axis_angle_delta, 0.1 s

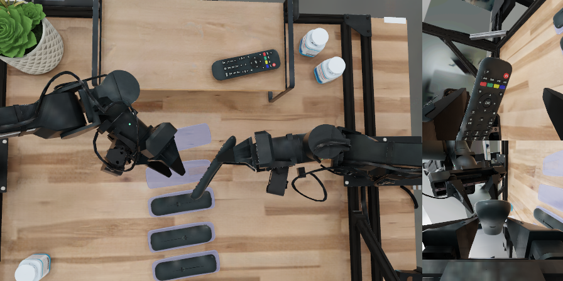R 14 -80 189, -13 98 -17, -7 -18 -98, 42. L -8 19 193, -67 -70 -25, -7 40 -91, 62. Camera -1 3 851, 8 -9 -99, -1 -100 9

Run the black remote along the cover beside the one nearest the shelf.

right position: 0.1 -0.6 -1.0; rotation: -0.55 0.60 -0.57 9.7; gripper: 0.0
left position: 0.1 0.7 -1.3; rotation: 0.40 0.58 0.71 9.2; gripper: 6.2
